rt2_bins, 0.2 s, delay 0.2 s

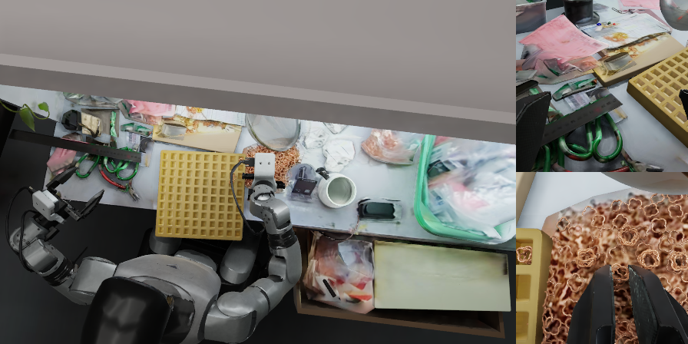R 330 -114 42, 58 16 -80, 26 -97 0, 11. L 163 276 174, 88 -38 -27, -39 -92 4, 82. Camera 248 -124 1011, 6 2 -100, 29 -96 0

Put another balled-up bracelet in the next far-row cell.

0 126 137 139 127 128 134 255 128 128 128 128 128 128 0
